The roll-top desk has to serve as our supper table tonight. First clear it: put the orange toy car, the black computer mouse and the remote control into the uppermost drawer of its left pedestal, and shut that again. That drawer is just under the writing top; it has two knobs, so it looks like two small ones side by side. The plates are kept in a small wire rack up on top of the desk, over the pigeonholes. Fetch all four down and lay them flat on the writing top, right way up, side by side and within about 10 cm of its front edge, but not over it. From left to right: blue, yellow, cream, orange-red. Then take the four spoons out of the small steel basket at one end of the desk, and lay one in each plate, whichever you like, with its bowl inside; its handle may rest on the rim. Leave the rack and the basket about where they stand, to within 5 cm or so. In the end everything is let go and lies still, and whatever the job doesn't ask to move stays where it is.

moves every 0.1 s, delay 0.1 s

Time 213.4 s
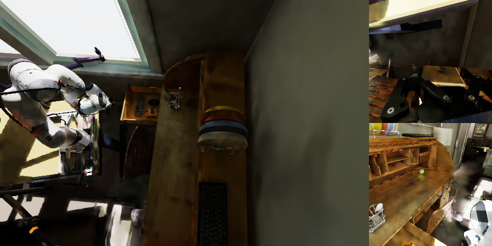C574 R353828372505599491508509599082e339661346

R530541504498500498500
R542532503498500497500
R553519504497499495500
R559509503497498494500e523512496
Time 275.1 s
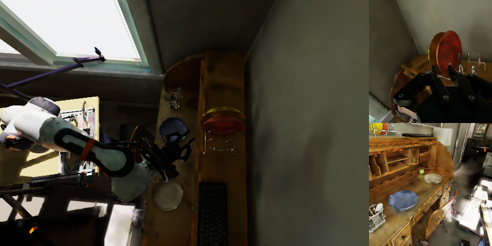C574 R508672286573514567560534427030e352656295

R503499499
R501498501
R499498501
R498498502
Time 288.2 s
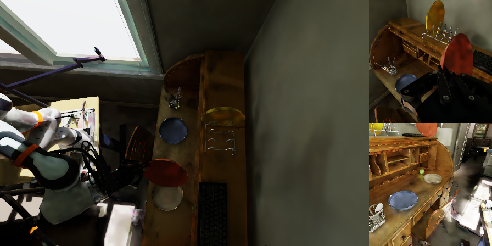C574 R461683255577545545555491417003e314643296

R482531476490501498497
R482535472489501498497
R485529477491501499497
R486531476490501499497
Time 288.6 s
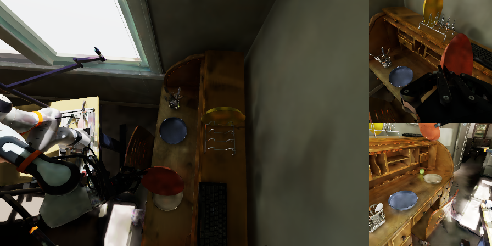C574 R457691247577548541554484418003e314643296

R487534473489501499497
R487539469488501499497
R489533475490501500497
R490534474490501500497
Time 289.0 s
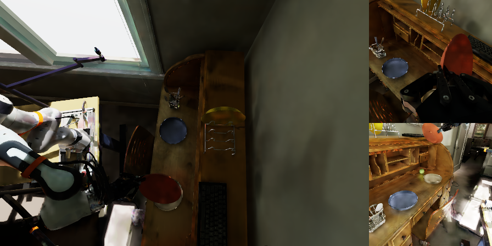C574 R454700240578552536553476419003e315643295

R490534473490501500497
R489538469488500500497
R491532474490500500497
R492533473490500500497
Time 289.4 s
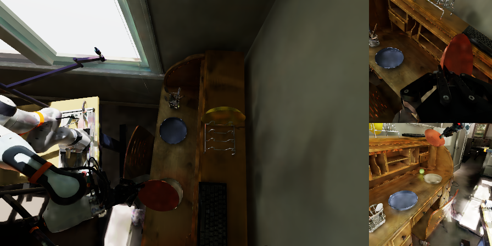C574 R451709232577556531554470421003e318644294

R493534472490501499497
R493538468489501499497
R494532474491501499497
R494533473491501499497
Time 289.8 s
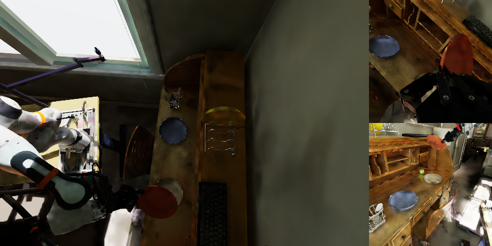C574 R450718224576560526554464424003e322644292

R495534472490501499497
R495537468489501500497
R496530473491501500497
R497531472491500500497
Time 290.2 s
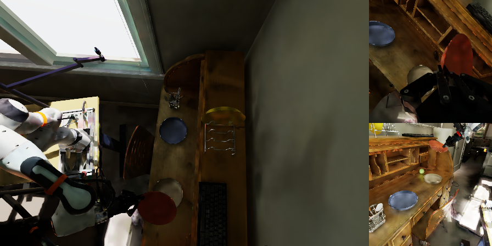C574 R448728217575563521555458427003e327646291

R498531469490500500497
R499535464488500500497
R500529469490501500497
R501531468490501500497
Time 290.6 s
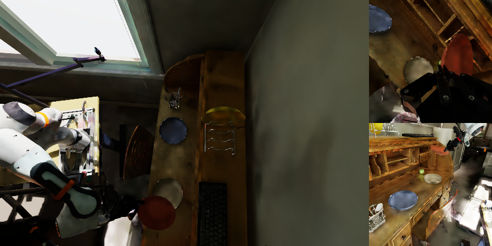C574 R447737210574565516556454431003e333648288

R501532467489500500497
R501535463488500501497
R501529468490500501497
R501530467489500501497
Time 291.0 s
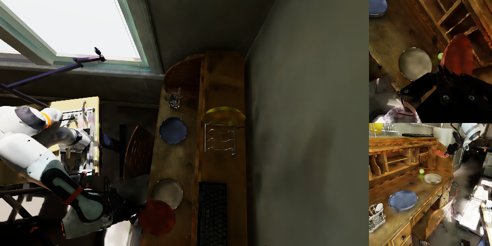C574 R446746202573567511557449435003e340651286

R502531466488500501497
R501535462487501501497
R501529468490501501497e519516485
R501531468490500501497e519517483
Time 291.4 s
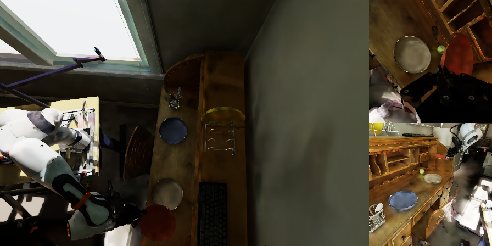C574 R446755194572570505558445440003e346656282

R501532466489500501497
R501534463487500501497
R501528469489500501497
R502530469489500501497
